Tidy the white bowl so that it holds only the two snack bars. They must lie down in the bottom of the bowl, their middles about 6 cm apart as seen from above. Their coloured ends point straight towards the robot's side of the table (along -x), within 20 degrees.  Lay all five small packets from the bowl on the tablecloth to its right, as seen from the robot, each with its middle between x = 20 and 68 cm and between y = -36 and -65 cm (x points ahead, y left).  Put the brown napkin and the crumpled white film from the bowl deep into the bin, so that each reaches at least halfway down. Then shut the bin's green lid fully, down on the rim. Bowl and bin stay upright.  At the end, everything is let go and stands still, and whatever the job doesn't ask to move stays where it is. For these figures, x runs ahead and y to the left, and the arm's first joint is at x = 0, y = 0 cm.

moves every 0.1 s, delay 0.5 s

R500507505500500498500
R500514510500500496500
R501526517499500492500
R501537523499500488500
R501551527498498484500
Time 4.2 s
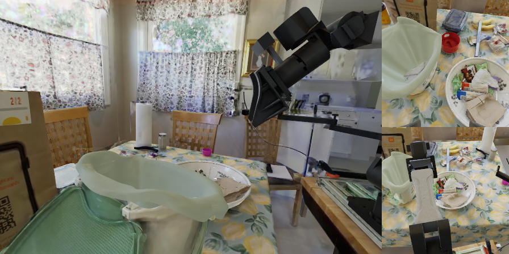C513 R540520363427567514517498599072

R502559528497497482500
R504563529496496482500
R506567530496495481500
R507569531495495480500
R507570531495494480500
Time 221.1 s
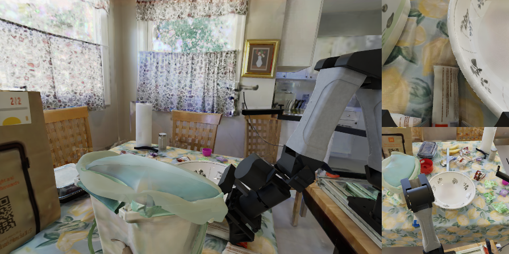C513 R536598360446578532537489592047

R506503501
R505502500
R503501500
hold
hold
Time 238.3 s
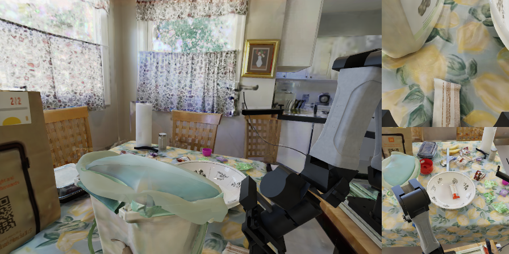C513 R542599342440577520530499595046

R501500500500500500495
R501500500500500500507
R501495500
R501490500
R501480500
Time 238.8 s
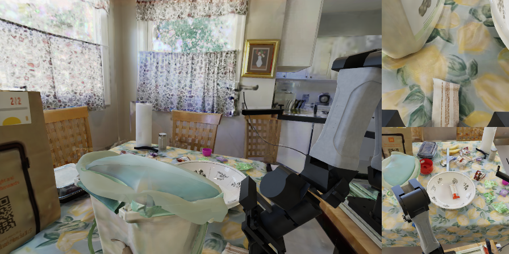C513 R542599342439577519530499595038

R501469500
R501466500
R502469500
R504480501500500497500
R507487501501500496500
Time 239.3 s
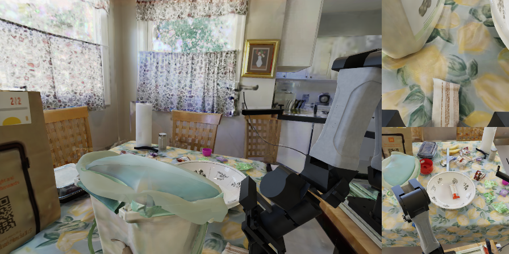C513 R542599342439577519530499595038

R508493502501500496500
R506494501501500497500
R503493501
R501492500
R500491500
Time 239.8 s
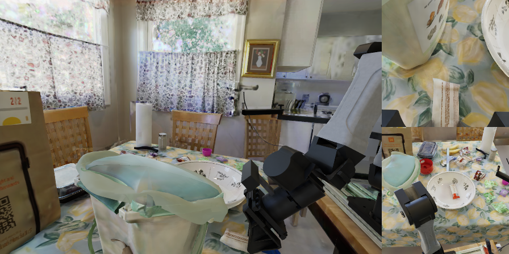C513 R541588342437575519530501596038

R499491500
R498492500
R499496500
hold
R502501500
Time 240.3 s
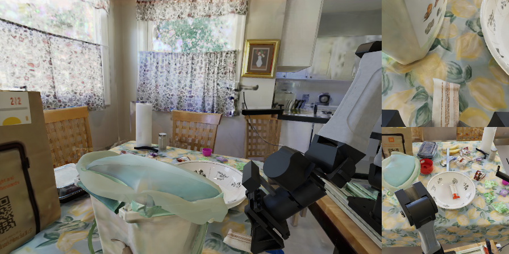C513 R543589342440577519530499596038

hold
hold
hold
hold
R497491505500500502500
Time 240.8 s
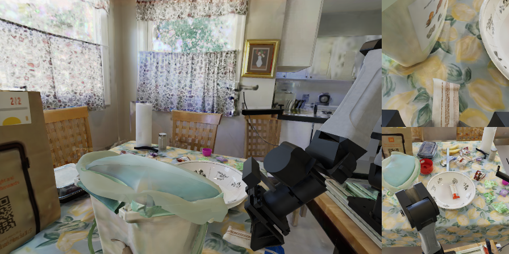C513 R542586342439577519529499596038

R494482510500499503500
R491469518500498505500
R488462524500497505500
R486460529501495505500
R486461531502494503500
R487467534502492501500
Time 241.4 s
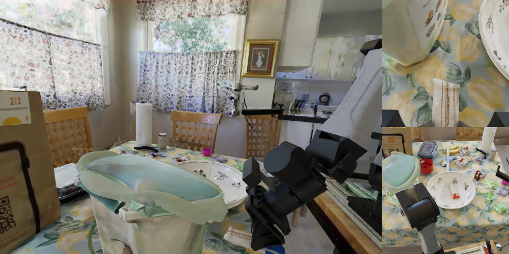C513 R542586343439577519529499596038

R488471536501492499500
R486480540501491498500
R485488542501491497500
R482502544500490495500
R481516545499490492500
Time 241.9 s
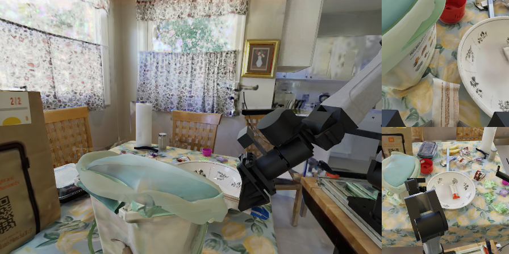C513 R536569355431570520530501596038

R482531545498490490500
R482537545497490491500
R482544542497491491500
R483549539497492492500
R485555531497492493500
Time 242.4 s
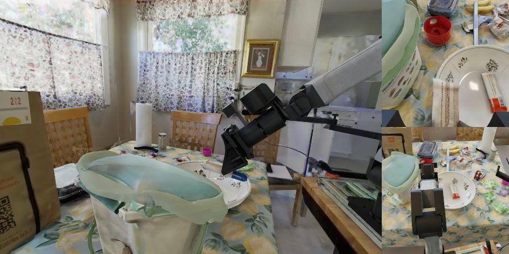C513 R527558376429567520526499597038

R487560526497493494500
R492558514498494496500
R494552506499496499500
R494539502500497502500
R493532502501498503500
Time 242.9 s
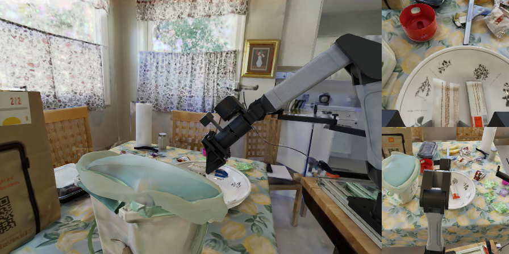C513 R519570397435574514520499598038

R495531500501499503500
R499533499
R502529497
R504525496
R505521496499499499518
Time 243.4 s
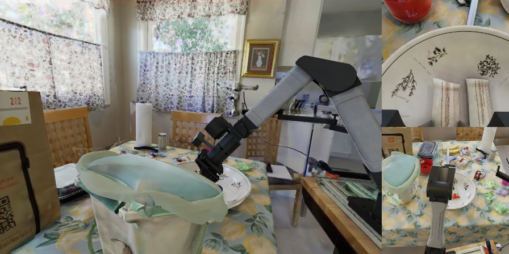C513 R518587401439579509516501599038

R505520496498499499518
R506520495498499498512
R507521495498499498500
R507515495498500497500
R507506496
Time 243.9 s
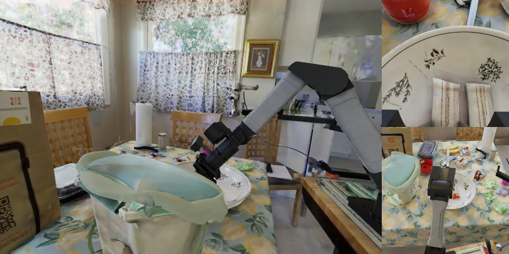C513 R516591403437577510515499599040

R503490498
R501479499
R502474499
R501468499
R498466501
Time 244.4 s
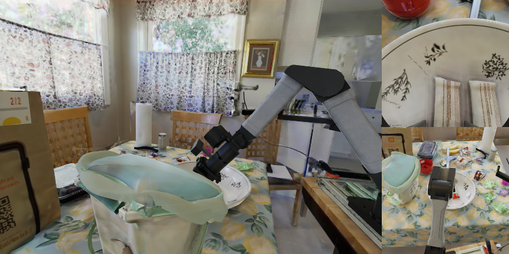C513 R516595402437577509515500599056

R496468502
R496474502
R496477502
R495477503
R494477503
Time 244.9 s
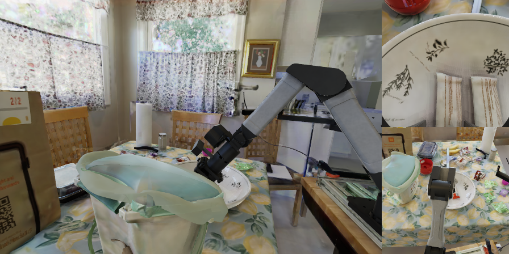C513 R518593401439579508515501599056

R493476503501500503500
R493476504501500503500
R493478504502500503500
R494484503501500503500
R498494501
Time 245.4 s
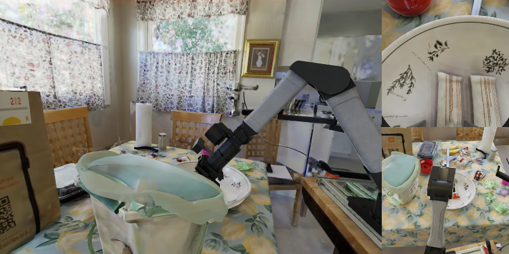C513 R519592400440579508515502599056

R502503499
R503506498
R503505499
R502505500
R502504500
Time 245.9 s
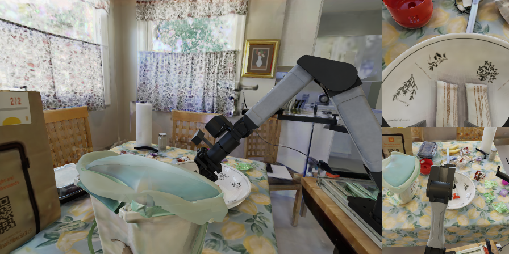C513 R516585402437577509515500599056

R502504500
R502504500
R502504500
R501504500
R501504499
R501504499
R504497500500500498500
R508489501
R513480502500500496517
R516469505501500495517
R516460507501500495511
R515455509502500495500
R516458510502499494500
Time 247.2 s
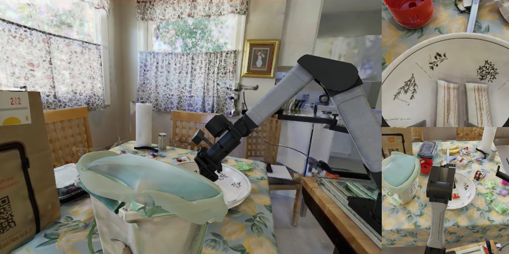C513 R517585401437578508515501599056

R521464508502499492500
R525471507501499490500
R526473507501499489500
R525474508501499490500
R523474508502499491500
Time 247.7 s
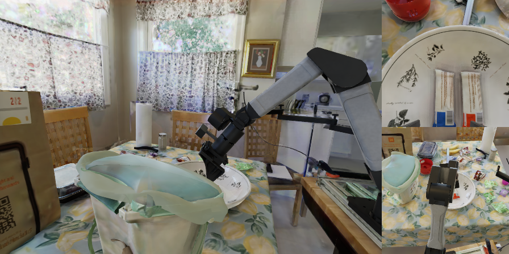C513 R523578403444582507516503599075

R520476507502499492500
R517477506503499493500
R511480505503499495500
R507483505504499497500
R504485505504499499500
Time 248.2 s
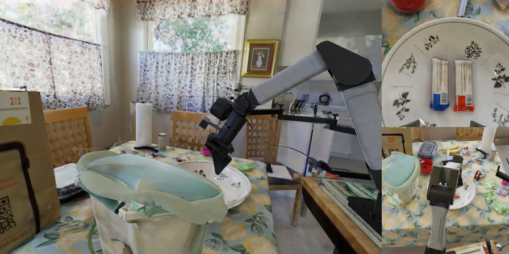C513 R529572405452588504516504599075

R503486506505500500500
R501486507505500501500
R500486507505500501500
R500486506504500501500
R499489505503500501500
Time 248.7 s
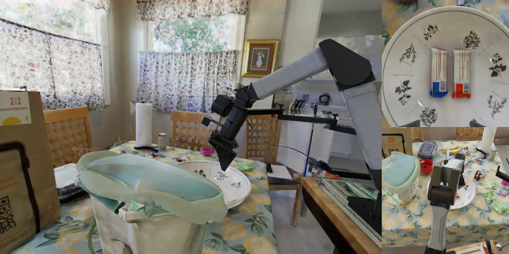C513 R535569405459591501515505599075

R499493503
hold
hold
R500502499
R500502499
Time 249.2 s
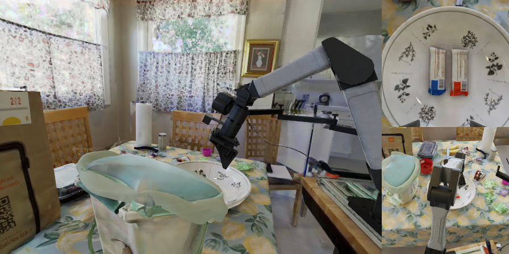C513 R535566406460591503515503599075

hold
hold
hold
hold
hold
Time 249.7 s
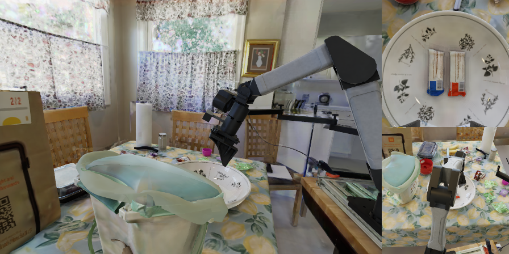C513 R535565407459591505515501599075

hold
hold
hold
hold
hold
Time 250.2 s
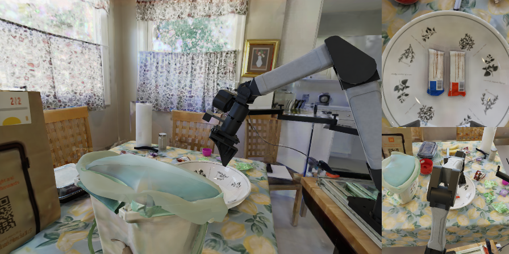C513 R535565407459591505515502599075

hold
hold
hold
hold
hold
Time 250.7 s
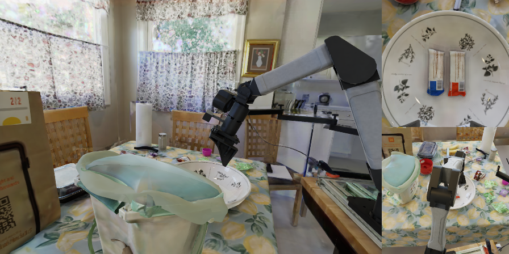C513 R535565407459591505515501599075

done
